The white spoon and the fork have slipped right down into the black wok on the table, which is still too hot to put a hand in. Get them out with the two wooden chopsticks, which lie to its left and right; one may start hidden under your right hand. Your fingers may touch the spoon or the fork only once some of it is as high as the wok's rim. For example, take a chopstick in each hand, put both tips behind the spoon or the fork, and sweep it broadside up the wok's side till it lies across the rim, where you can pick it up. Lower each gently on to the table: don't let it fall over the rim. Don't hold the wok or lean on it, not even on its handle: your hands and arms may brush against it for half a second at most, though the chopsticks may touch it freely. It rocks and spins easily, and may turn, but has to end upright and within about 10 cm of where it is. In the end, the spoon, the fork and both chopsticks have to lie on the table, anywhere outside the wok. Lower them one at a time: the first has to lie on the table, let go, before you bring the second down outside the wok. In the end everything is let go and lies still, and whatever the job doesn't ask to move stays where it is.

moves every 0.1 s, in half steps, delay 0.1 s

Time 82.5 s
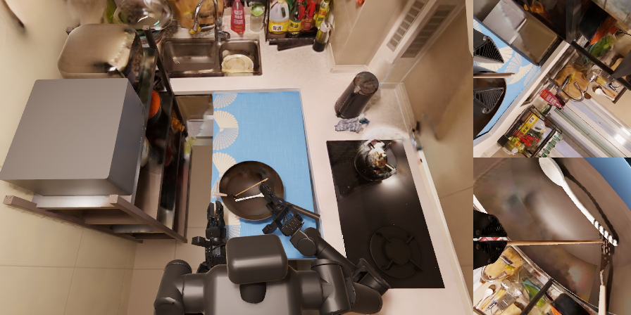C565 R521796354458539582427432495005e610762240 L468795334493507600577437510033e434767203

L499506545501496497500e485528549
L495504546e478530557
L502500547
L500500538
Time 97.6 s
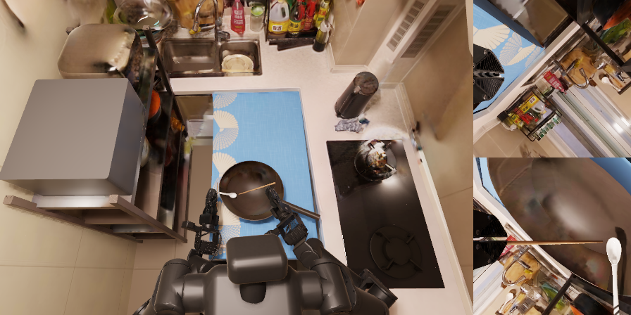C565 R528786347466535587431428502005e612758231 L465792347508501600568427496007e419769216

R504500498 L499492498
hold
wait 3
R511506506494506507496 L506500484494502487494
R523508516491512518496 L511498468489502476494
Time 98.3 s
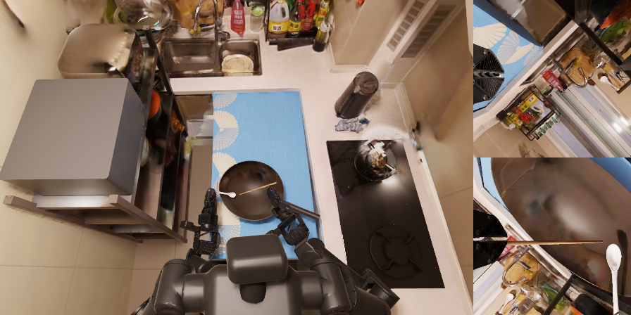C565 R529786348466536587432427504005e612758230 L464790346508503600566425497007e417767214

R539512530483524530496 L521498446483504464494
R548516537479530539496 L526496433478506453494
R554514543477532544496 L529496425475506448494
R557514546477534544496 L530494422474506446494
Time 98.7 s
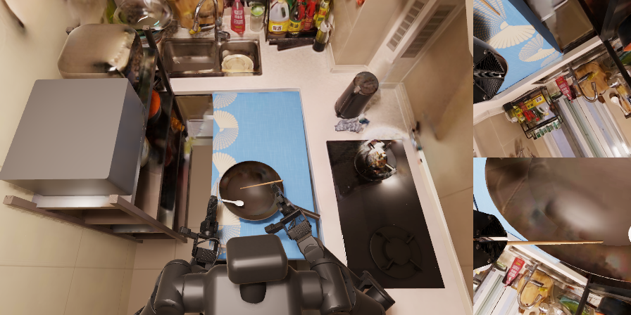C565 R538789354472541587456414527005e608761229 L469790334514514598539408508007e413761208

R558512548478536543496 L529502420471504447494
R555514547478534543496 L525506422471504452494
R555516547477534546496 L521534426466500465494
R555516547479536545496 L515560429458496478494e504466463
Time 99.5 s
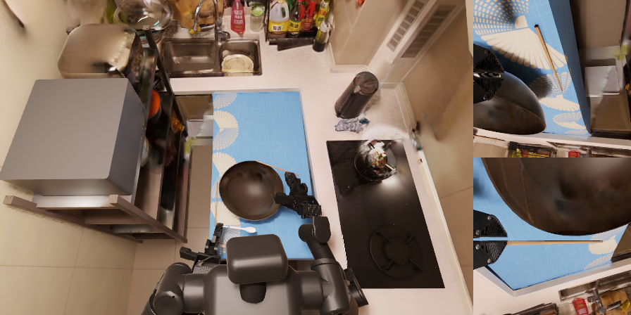C565 R557799369482557580528425560005e591773235 L475809308519559579504419559007e413751196

R523558529457524531496 L492552484448488507494
R519564526455524530496 L492550488448488507494
R516564525454524528496 L495546494459490506494
R514566524452522529496e496488604 L494540501471494505494
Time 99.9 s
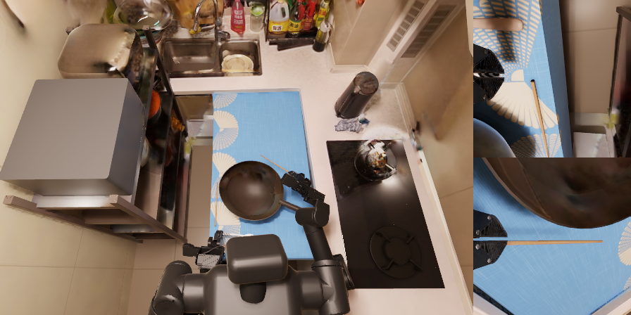C565 R563815373479579558556461573005e584776253 L473823301509588547502452588007e424761199

R512564525456520528496e504478602 L496536500483496501494
R518562525457518522496 L496528506494498501494
R513552518466514518496 L499522503
R508542516477510513496 L499516503
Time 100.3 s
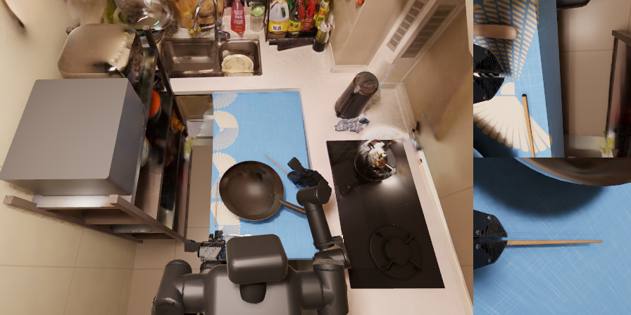C565 R565828377470589536569494572005e583773269 L473830301508591540501460592007e428765203

R502530508488506508496 L498508501
R500520504495502503496 L499504503
R498508501e509496505 Le491504509
R498504501e510496502 Le491502509
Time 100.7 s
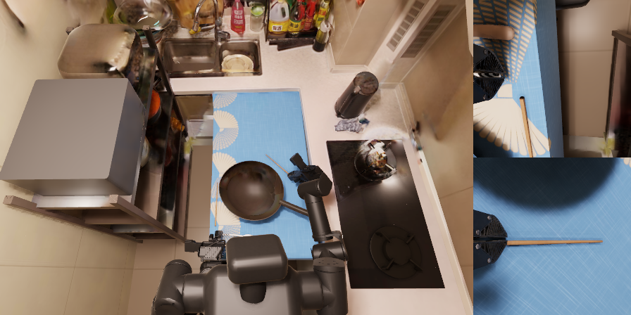C565 R565832378468589531571501570005e582771274 L473831301508591540501460592007e428766203

hold
hold
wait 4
R500500500500500500514 L500500500500500500514
L499498498
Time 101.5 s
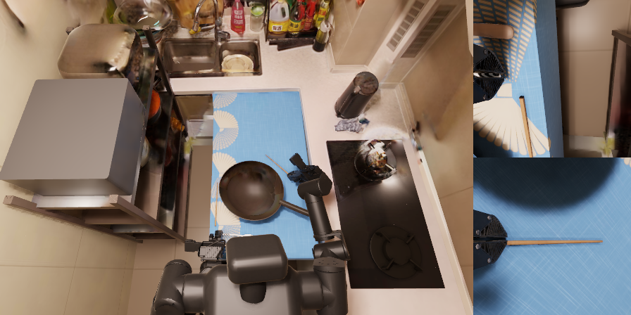C565 R565832378468589531571500571006e583771274 L473831301508591540501460592007e427766204

R501494497500500500513 L498492496500500500511
R503488496500502500506 L500488496
R510466493504504503515 L495468489504500500514
R515450489507506506514 L490450483509500500513
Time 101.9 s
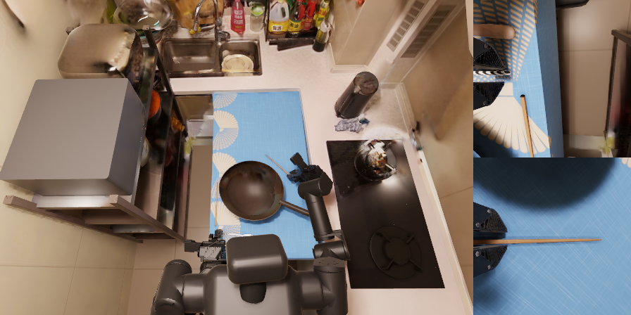C565 R566830378468589532571500570020e583771274 L472828301508591541501459591019e426764203

R528436493515514513522e523508460 L480436481522500499524
R531432496522520518516e513514448 L474432481530500499518
R534442497521522517515 L476450478525500501515
R525458497519520517509 L483468482518500500508
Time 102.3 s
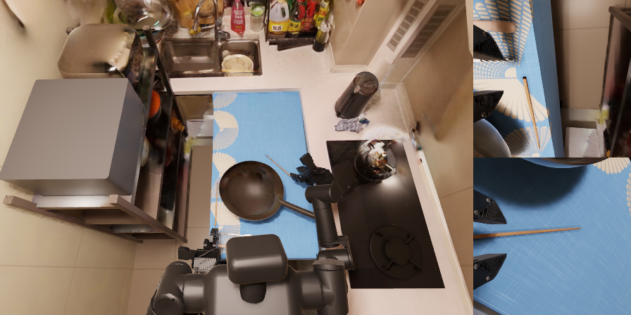C565 R572815377464580548579499561044e586773267 L468815299507581558501442581044e418755196

R510480498510510511505 L492486488509500500500
R505496496502504504500 L498496492
L499498498
hold
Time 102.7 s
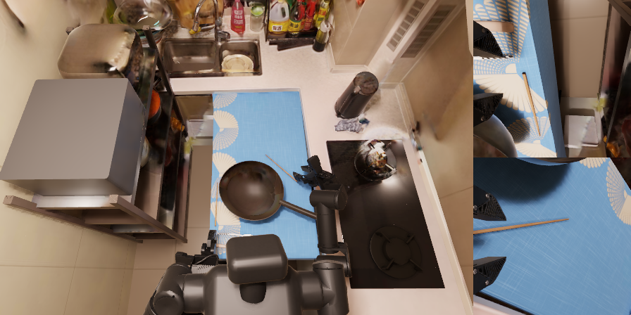C565 R573813377463576553582500557048e584775263 L467813297508579561501439579047e415750193

hold
hold
hold
hold
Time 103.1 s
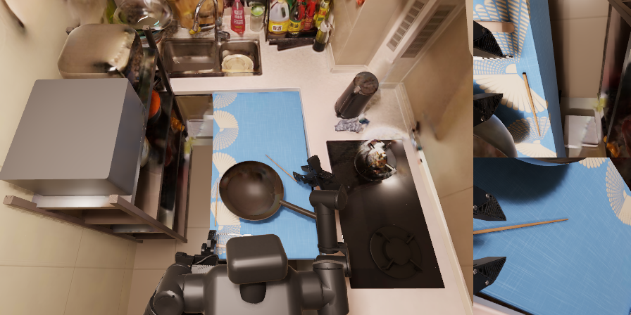C565 R573813377463576553582500557048e584775263 L467813297508579561501439579047e415750193

hold
hold
hold
hold
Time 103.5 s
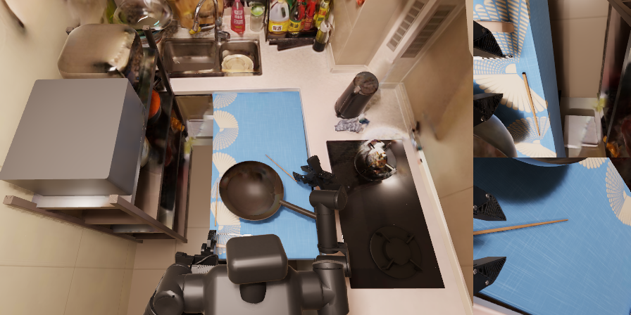C565 R573813377463576553582500557048e584775263 L467813297507579561501439579047e415750193

hold
hold
hold
hold
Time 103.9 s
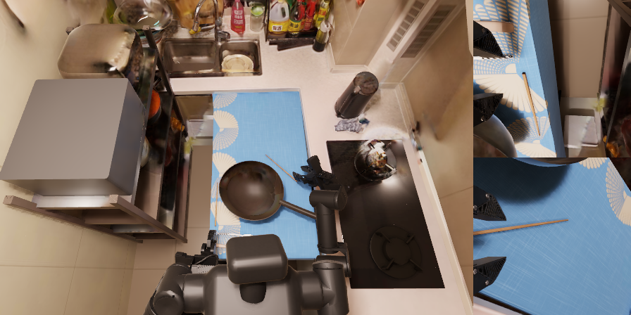C565 R573813377463576553582500557048e584775263 L467813297507579561501439579047e415750193

done
